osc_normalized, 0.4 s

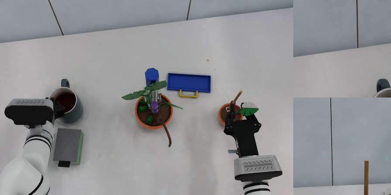R 388 -246 121, 99 -3 -15, -3 -100 2, 23. L 476 244 85, 76 1 -65, -7 -99 -10, 7. Camera 102 23 1030, 35 -4 -94, -11 -99 0

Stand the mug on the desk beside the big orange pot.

[-0.066, 0.004, 0.008, 0.000, 0.000, 0.000, 0.22, -0.047, -0.301, 0.029, -0.014, 0.000, -0.217, 1.00]
